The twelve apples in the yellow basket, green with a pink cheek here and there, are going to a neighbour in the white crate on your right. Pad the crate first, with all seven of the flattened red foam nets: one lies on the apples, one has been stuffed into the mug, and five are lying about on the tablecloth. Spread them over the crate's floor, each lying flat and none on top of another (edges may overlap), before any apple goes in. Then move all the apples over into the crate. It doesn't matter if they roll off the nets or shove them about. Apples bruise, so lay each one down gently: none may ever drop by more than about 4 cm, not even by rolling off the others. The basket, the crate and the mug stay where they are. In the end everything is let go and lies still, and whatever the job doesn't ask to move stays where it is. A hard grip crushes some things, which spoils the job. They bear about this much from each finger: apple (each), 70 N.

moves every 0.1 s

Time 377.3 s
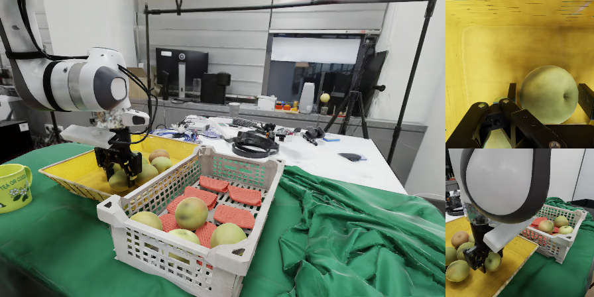C519 R433580389500600500406500535065e433426317

R500499498500500500460
R500499498500500500460
R500499499500500500460
R500499499500500500460
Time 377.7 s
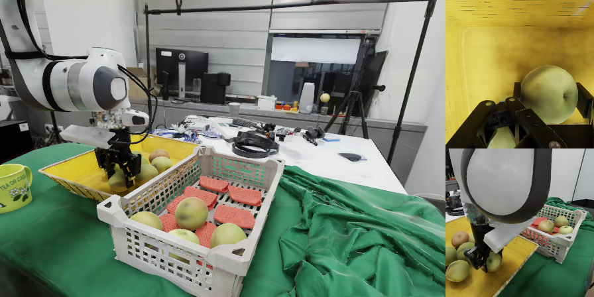C519 R433580389500600500406500535060e433426317

hold
hold
hold
hold
R500486501
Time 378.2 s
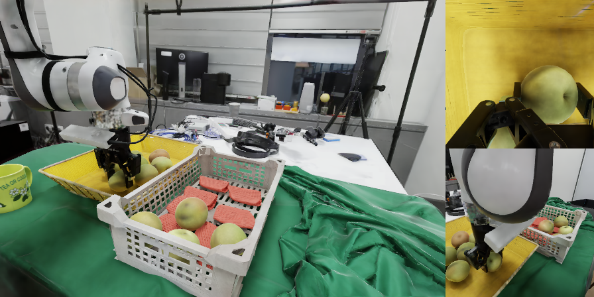C519 R433580389500600499406500535060e433425317

R500473501
R508456496501493501490
R516443490501486502490
R525439484501479503490
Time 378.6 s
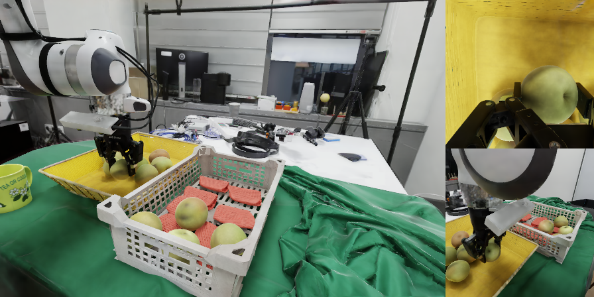C519 R435569390500600502404500528060e433420309

R531440480501475503490
R534449478501473503490
R532457478501472504490
R531469479502471504490
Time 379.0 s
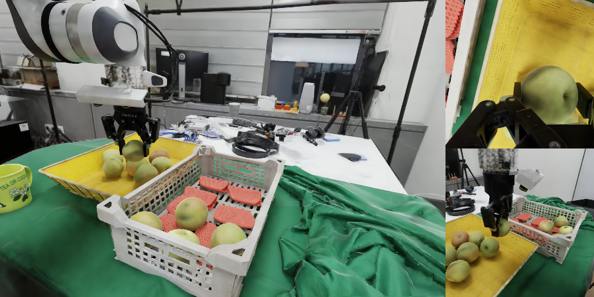C519 R447554385498600505400498503060e434412296

R530478480502471505490
R533487480502473504490
R535493480502475504490
R528496485502480504490
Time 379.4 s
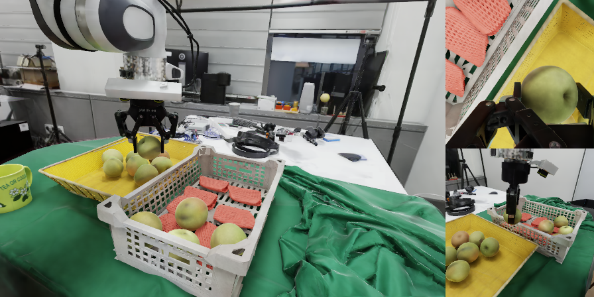C519 R459550379496600506403497478060e436409290

R528498484502480505490
R529497482502479505490
R524497485502481504490
R522498484503479504490
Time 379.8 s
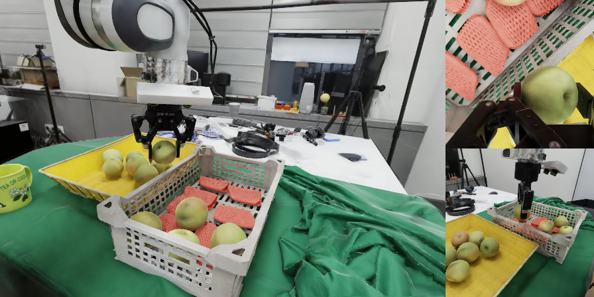C519 R469550373493600506408496460060e438409288

R519500483503476505490
R516510482503474505490
R515520482504473505490
R511532486504475505490
